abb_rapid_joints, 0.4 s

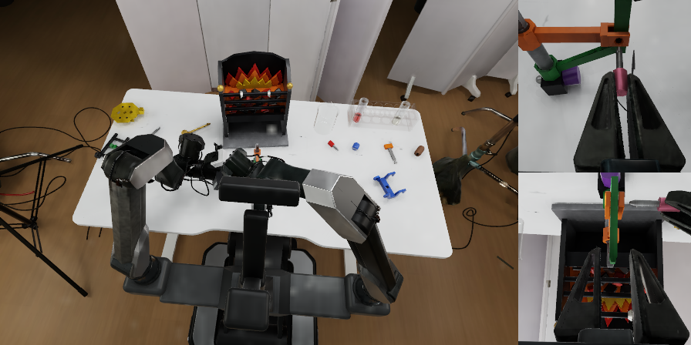R joints 63 122 -93 36 -32 -131, 282 20 143, 67 8 -74, -11 99 0, 22. L joints -21 118 -31 -49 -55 35, 291 77 92, 13 -92 -37, -99 -12 -5, 10. Camera -163 -15 902, 50 3 -87, 8 -100 1
T_ROB_R: MoveAbsJ [62.8,122.2,-93.3,35.7,-32.2,-131.3], vmax, fine, tool0;
T_ROB_R: g_MoveTo 21.7;
T_ROB_L: MoveAbsJ [-20.9,118.1,-30.9,-48.6,-54.9,35.0], vmax, fine, tool0;
T_ROB_L: g_MoveTo 10.3;

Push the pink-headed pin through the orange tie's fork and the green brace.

T_ROB_R: MoveAbsJ [61.4,123.2,-91.3,32.3,-31.6,-131.9], vmax, fine, tool0;
T_ROB_R: g_MoveTo 21.2;
T_ROB_L: g_MoveTo 0.0;
